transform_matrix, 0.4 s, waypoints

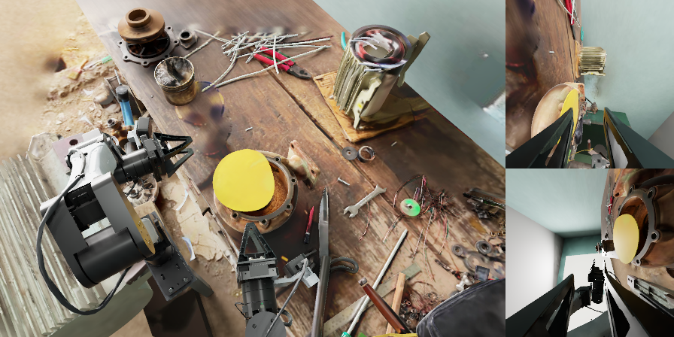R 177 136 205, 47 88 -1, -8 3 -100, 43. L 180 393 165, 98 -13 -15, 15 0 99, 44. Camera 87 4 803, 26 36 -90, 81 -58 0
right matrix: 0.878 -0.075 0.474 0.177 -0.473 0.026 0.881 0.136 -0.079 -0.997 -0.013 0.205; gripper: 0.043
left matrix: 0.123 0.148 0.981 0.180 0.992 0.005 -0.125 0.393 -0.023 0.989 -0.146 0.165; gripper: 0.044

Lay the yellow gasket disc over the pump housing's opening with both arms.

done
